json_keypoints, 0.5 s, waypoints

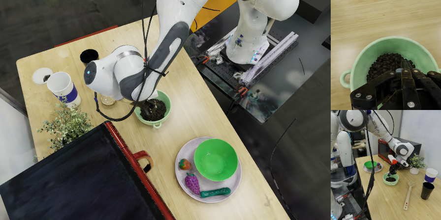R 514 -26 68, -48 27 -83, 49 87 0, 0. Camera 795 338 940, -30 -34 -89, -74 68 -1
{"arm": {"points": [571.6, -58.0, 167.8, 508.6, -34.6, 67.9, 518.4, -17.1, 67.8]}}

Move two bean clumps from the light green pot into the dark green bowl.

{"arm": {"points": [535.1, -56.5, 155.8, 486.9, -13.7, 54.1, 502.5, -1.1, 54.0]}}
